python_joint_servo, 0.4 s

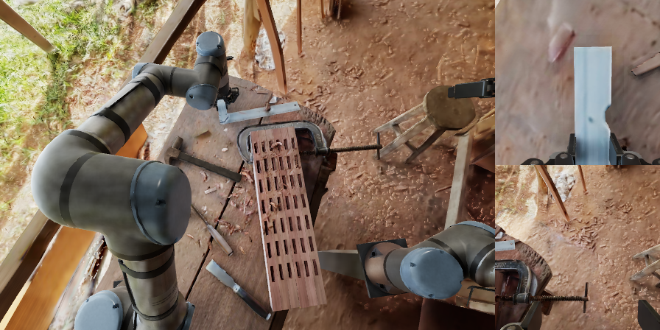R joints -73 -53 -112 -77 82 16, 369 -464 425, 48 0 -88, -2 -100 -2, 88. L joints -107 -127 -83 -60 90 -20, 625 72 43, 0 0 -100, 6 -100 0, 32. Camera 113 40 897, 30 -4 -95, -13 -99 0
right.servo_j([-1.273, -0.921, -1.953, -1.352, 1.434, 0.287])
right.gripper.move(0.088)
left.servo_j([-1.862, -2.215, -1.456, -1.045, 1.568, -0.357])
left.gripper.move(0.032)

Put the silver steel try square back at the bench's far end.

left.servo_j([-1.862, -2.229, -1.470, -1.018, 1.568, -0.358])
left.gripper.move(0.000)
